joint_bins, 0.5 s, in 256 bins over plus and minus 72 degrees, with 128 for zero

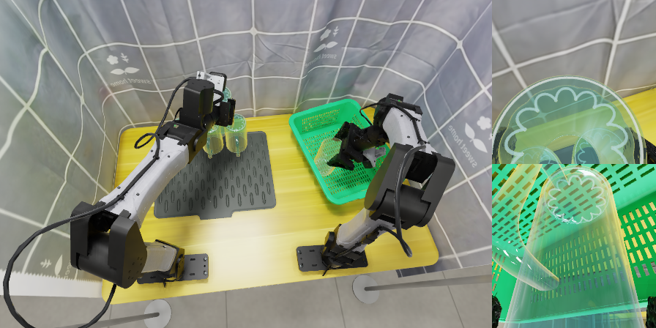R joints -25 96 70 -64 -30 88, 300 -276 120, 20 45 -87, -92 40 -1, 94. L joints -23 81 63 -11 -6 -3, 411 69 253, 83 -26 -50, -30 -95 0, 71. Camera -93 28 839, 45 -3 -89, -7 -100 0

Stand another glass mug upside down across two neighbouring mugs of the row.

128 128 128 128 128 128 254 128 128 128 128 128 128 162
